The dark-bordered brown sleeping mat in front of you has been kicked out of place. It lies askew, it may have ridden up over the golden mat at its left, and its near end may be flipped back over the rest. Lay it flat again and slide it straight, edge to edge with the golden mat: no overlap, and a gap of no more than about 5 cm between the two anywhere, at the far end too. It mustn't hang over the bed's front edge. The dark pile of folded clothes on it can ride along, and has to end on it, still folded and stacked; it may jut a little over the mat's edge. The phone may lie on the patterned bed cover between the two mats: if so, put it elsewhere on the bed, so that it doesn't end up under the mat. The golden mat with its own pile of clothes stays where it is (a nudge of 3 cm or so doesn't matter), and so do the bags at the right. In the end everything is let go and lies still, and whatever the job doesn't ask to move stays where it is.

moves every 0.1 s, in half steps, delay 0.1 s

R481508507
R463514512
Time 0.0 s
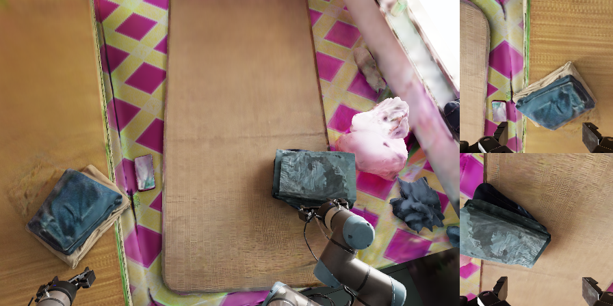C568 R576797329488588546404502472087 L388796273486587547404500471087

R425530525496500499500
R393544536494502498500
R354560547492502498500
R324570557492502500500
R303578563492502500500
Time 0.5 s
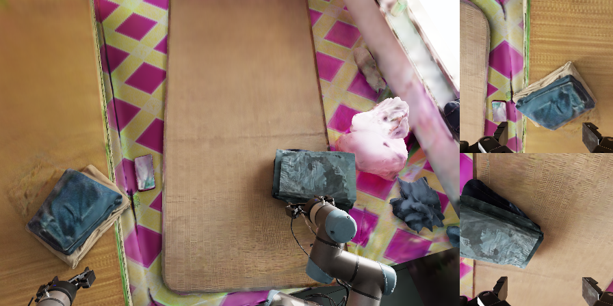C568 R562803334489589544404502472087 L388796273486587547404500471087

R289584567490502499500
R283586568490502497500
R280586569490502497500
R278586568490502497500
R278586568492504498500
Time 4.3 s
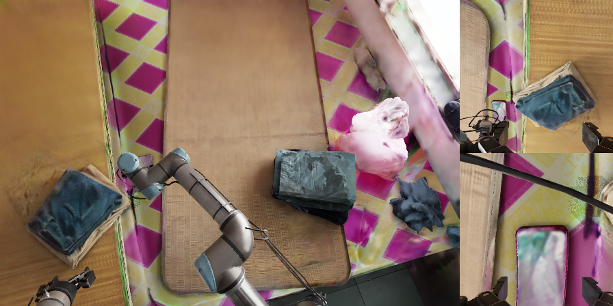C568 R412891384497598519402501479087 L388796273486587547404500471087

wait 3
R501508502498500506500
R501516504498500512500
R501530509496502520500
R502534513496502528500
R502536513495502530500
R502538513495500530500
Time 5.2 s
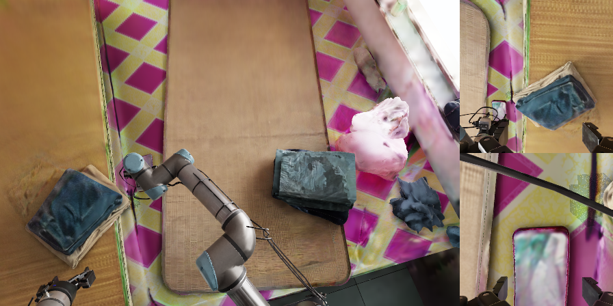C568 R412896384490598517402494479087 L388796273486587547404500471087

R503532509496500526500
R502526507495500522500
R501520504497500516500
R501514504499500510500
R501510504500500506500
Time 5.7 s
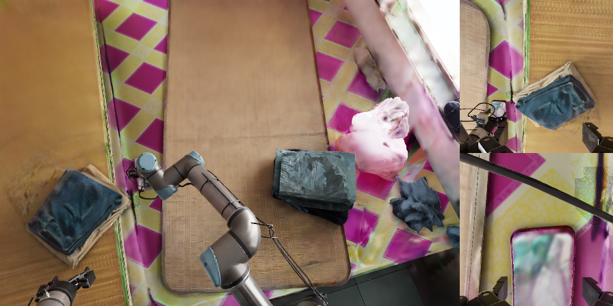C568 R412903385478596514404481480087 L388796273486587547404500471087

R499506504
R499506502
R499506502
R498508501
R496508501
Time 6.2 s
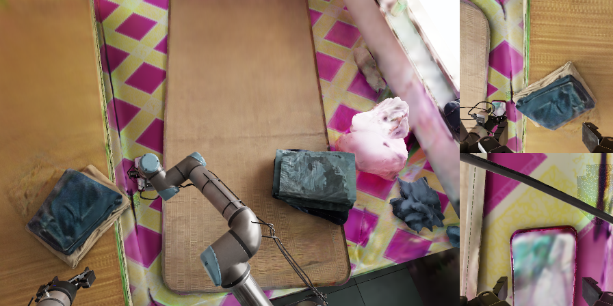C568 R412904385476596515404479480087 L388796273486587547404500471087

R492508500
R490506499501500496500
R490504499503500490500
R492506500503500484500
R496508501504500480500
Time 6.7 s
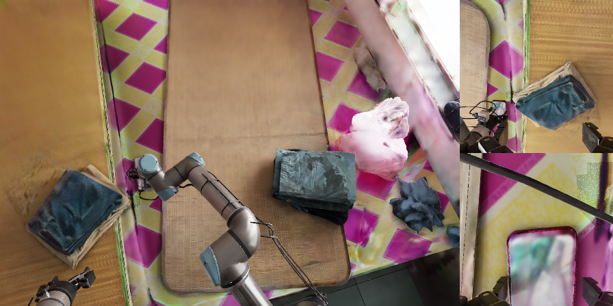C568 R411905385478596515404481480087 L388796273486587547404500471087

R496508501505500478500
R498510501505500476500
R498510501505500476500
R500510500505500478500
R500510500504500480500
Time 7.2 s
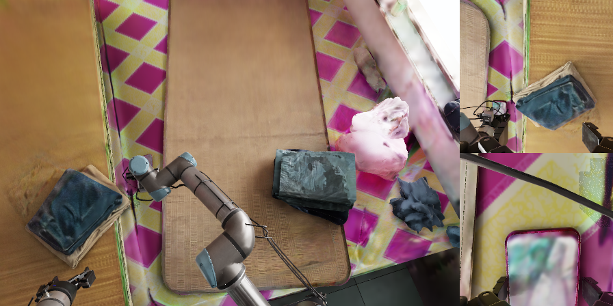C568 R410907385490598517402493480087 L388796273486587547404500471087

R500506500505500485500
R500504500503500490500
R500500500502500494460
R500500500501500498460
R499498502501500498460
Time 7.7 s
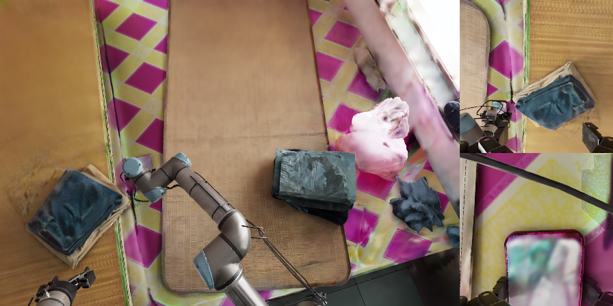C568 R410908385496598518402500480087 L388796273486587547404500471087

hold
R499498502500500500460
R499498502500500500460
R500498500500500500460
hold
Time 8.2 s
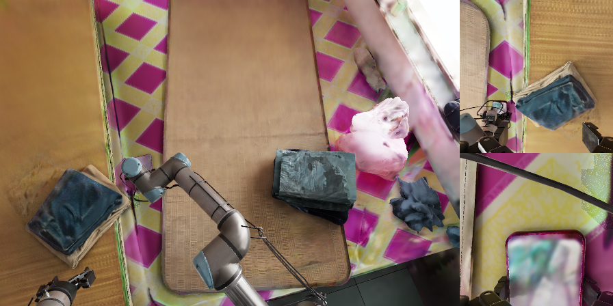C568 R410908385496598519402500479085 L388796273486587547404500471087

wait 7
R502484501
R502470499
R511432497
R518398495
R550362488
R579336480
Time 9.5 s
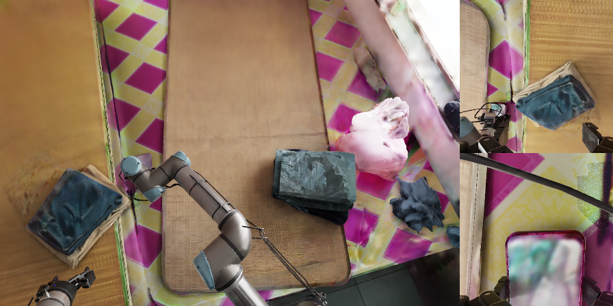C568 R412900385496598518402500480085 L388796273486587547404500471087

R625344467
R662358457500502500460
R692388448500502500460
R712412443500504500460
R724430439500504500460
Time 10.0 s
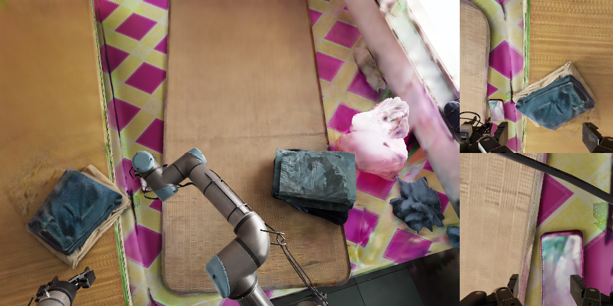C568 R433878379497598518402500480057 L388796273486587547404500471087

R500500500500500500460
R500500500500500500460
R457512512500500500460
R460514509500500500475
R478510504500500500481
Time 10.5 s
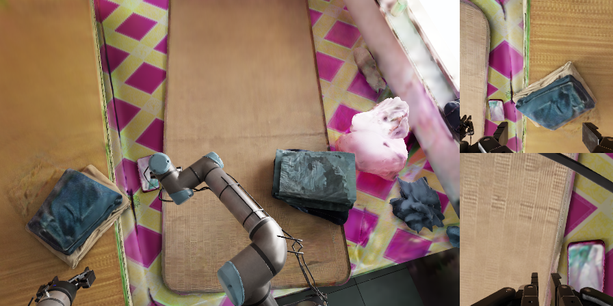C568 R441875378496598519402500481012 L388796273486587547404500471087

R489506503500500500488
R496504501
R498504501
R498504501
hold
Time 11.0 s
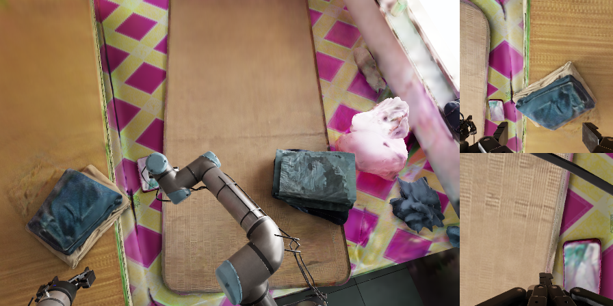C568 R440876378496598519402500481000 L388796273486587547404500471087

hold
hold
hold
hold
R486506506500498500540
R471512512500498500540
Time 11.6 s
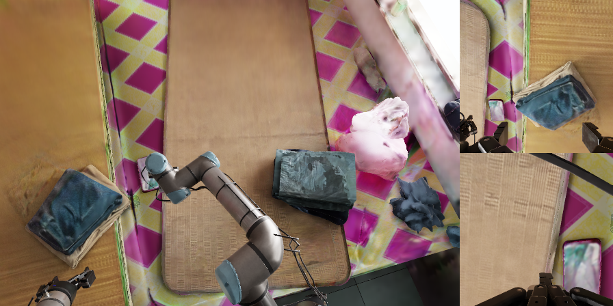C568 R440876378496598519402500481000 L388796273486587547404500471087

R444526525500496500540
R421536534500494500540
R401550545500494500540
R386562551500492500540
R387572549500492500540
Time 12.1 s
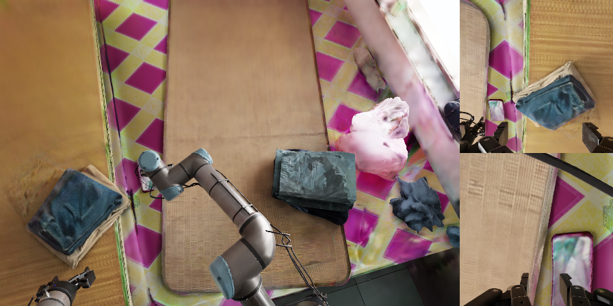C568 R429881383496598518402500478040 L388796273486587547404500471087

R392578546500492500540
R409576537500494500535
R424574531500494500520
R445560521500496500509
R460550515500496500507
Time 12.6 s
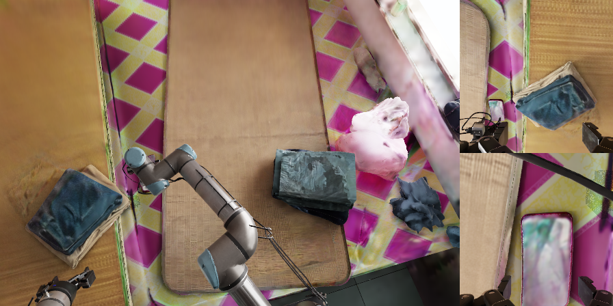C568 R415892389495598518403500475086 L388796273486587547404500471087

R474532509
R484520505
R491510501
R496506501
hold
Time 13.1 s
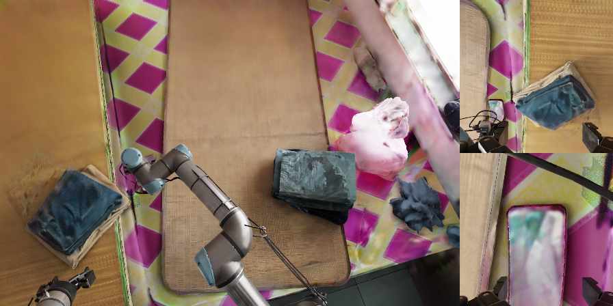C568 R412896390495598518403500474087 L388796273486587547404500471087

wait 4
R504504499499500504500
R507508498497502510500
R513516498495502517500
R518514501494502525500
R519516500494502527500
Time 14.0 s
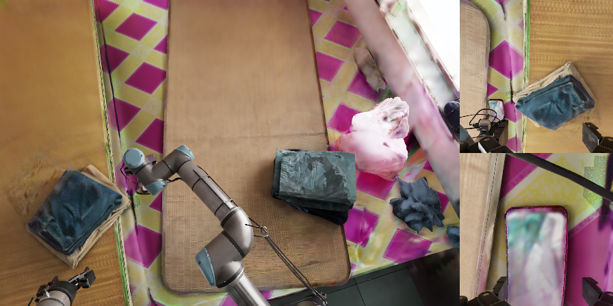C568 R412899390491598517403496474087 L388796273486587547404500471087

R521516500493502529500
R515514498494500525500
R511510499495500522500
R506508500497500516500
R504508501499500510500
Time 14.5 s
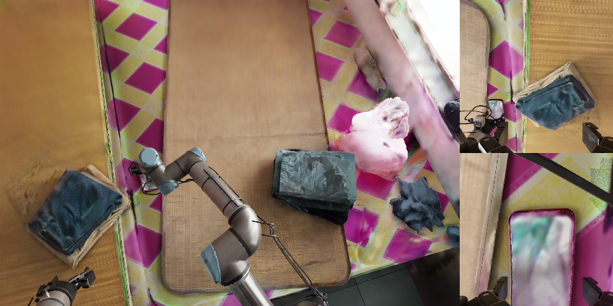C568 R415902389478597513405482475087 L388796273486587547404500471087

R504508501
R503508503
R501506502
R501506502
R498506501
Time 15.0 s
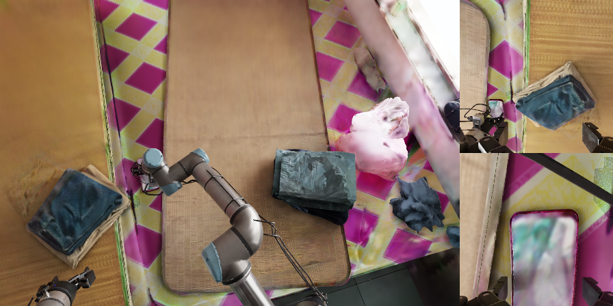C568 R415903389476596513405480475087 L388796273486587547404500471087

R496508499
R494508498499502498500
R490508497499502496500
R492506498501502490500
R494508498505500485500
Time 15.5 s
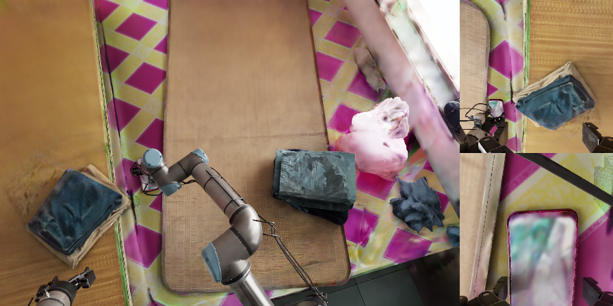C568 R414905389477596513405481475087 L388796273486587547404500471087

R496510499506500481500
R496510499506500479500
R498512499507500477500
R500512500505500476500
R502512501505500476500
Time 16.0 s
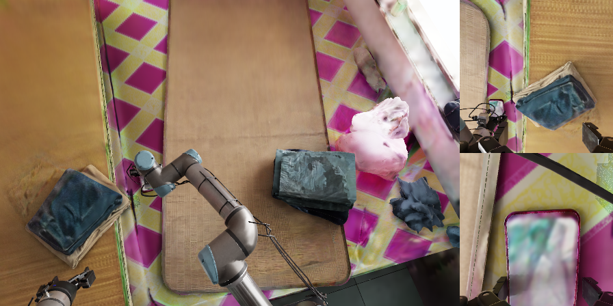C568 R413906389487598516404491475087 L388796273486587547404500471087

R502512501505500478500
R502508501505500485500
R502506501503500490500
R500502500502500494460
R500502500501502498460
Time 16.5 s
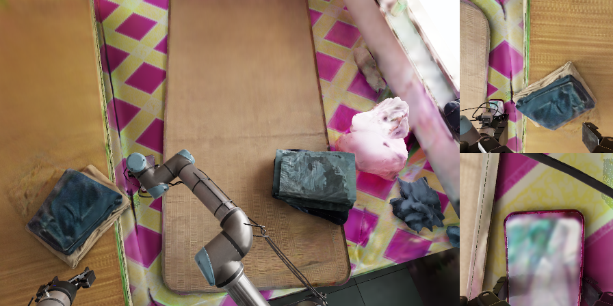C568 R413907389495598518403500474087 L388796273486587547404500471087

R500500500501502498460
hold
R502500501500500500460
R502500501500500500460
R502500501500500500460
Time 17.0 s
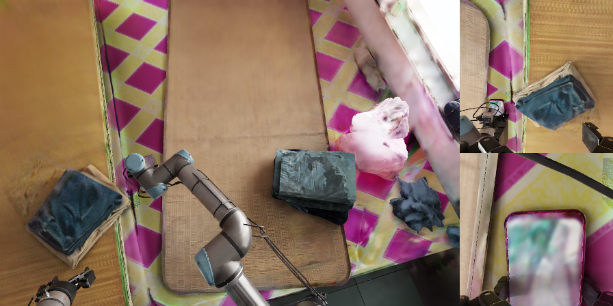C568 R413908389496598518403501475086 L388796273486587547404500471087

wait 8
R502490501
R502482499
R505458497
R507434496
R519398493
R530370490
R569354479
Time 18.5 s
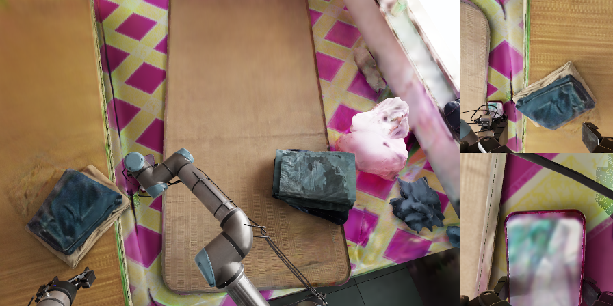C568 R414902388497598518403501475086 L388796273486587547404500471087

R604344469
R645362456501502502490
R675382447
R698406439
R711422433501504502490
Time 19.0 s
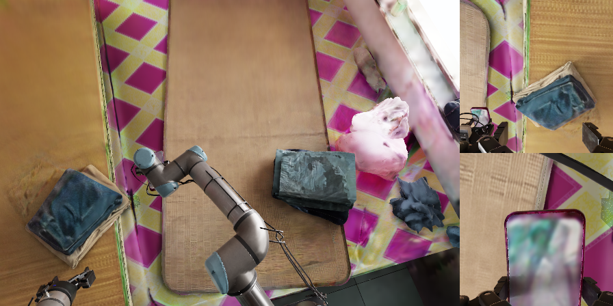C568 R431882384496598518403501476086 L388796273486587547404500471087

R718434431
R723440428
R725444428500504500490
R725446428500504500490
R725450428500504500490
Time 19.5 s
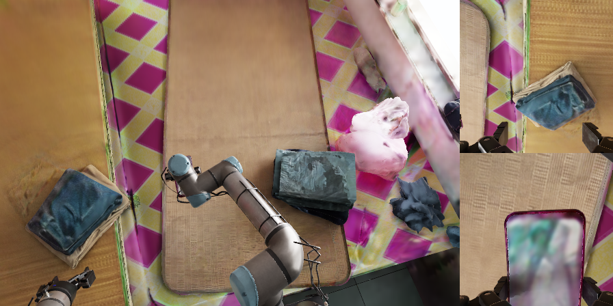C568 R467871373497598518402501478086 L388796273486587547404500471087

R724452430501504502490
R724456430501504502490
R726458431
R725464433502504501490
R725468433
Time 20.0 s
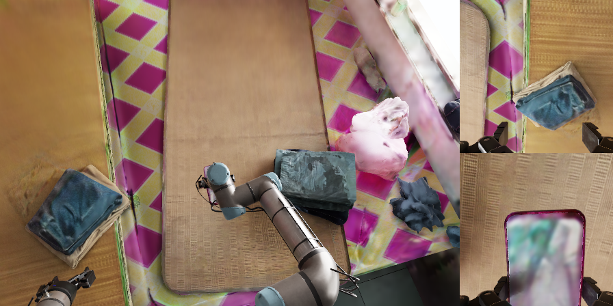C568 R501865363497598518402500480086 L388796273486587547404500471087

R725472433502504501490
R727474433500504500490
R727478433500506500490
R727482435
R727486435
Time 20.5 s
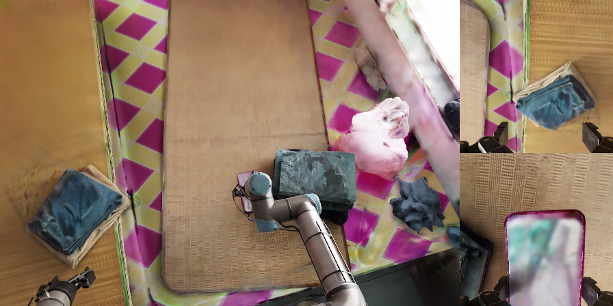C568 R535861354497598518402501483086 L388796273486587547404500471087

R727490435501504502490
R729494436501504502490
R729496436
R728500438502504501490
R728502438500504500490
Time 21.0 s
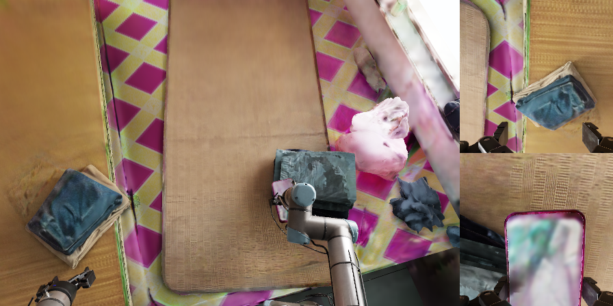C568 R566860346497598518401500485086 L388796273486587547404500471087

R728502438500506500490
R728504438
R728504438
R727504440502504501490
R727504440
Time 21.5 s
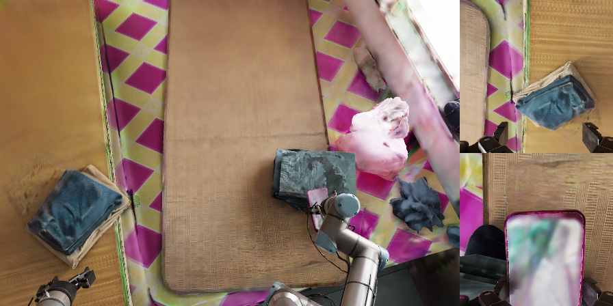C568 R605860336498598518401500487086 L388796273486587547404500471087

R727504440502504501490
R728508438
R729510440500506500490
R722538442
R713564446
